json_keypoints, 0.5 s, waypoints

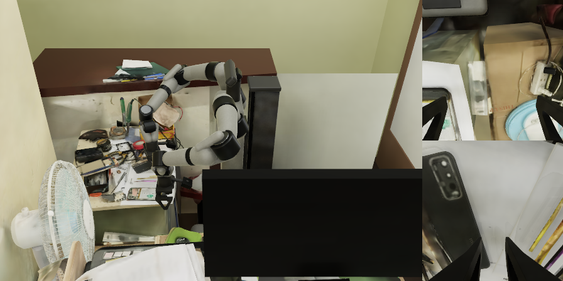R 389 -16 46, 0 -1 -100, -33 95 -1, 23. L 310 251 63, 0 1 -100, 3 100 1, 89. Base. Camera 151 1549 1245, -2 -83 -56, -100 2 0
{"right": {"points": [388.5, -15.1, 166.4, 396.1, -36.4, 46.6, 382.0, 4.4, 46.2]}, "left": {"points": [310.4, 250.7, 183.0, 311.6, 306.0, 63.3, 308.4, 196.9, 62.6]}, "base": [0.0, 0.0, 0.000]}

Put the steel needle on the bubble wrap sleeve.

{"right": {"points": [453.2, -54.7, 166.7, 467.8, -75.5, 47.1, 442.5, -36.3, 46.4]}, "left": {"points": [310.4, 250.6, 182.9, 311.5, 306.1, 63.3, 308.3, 197.0, 62.5]}}
